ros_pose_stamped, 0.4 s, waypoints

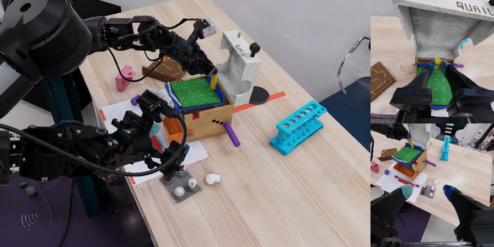R 162 -199 218, 74 34 -58, 41 -91 -1, 69. L 370 12 164, 74 -20 -65, -13 -98 16, 14. Camera -18 -644 771, 29 62 -73, 91 -43 0
right_pose: {position: {x: 0.1617, y: -0.1987, z: 0.2181}, orientation: {x: -0.868, y: -0.185, z: -0.450, w: 0.100}}
right_gripper: {position: 0.0688}
left_pose: {position: {x: 0.3701, y: 0.0119, z: 0.1643}, orientation: {x: 0.907, y: -0.027, z: 0.408, w: 0.098}}
left_gripper: {position: 0.0138}

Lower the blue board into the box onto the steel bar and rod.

right_pose: {position: {x: 0.1618, y: -0.1988, z: 0.2181}, orientation: {x: -0.868, y: -0.186, z: -0.449, w: 0.100}}
right_gripper: {position: 0.0698}
left_pose: {position: {x: 0.3696, y: 0.0039, z: 0.1566}, orientation: {x: 0.908, y: -0.051, z: 0.413, w: 0.040}}
left_gripper: {position: 0.0000}
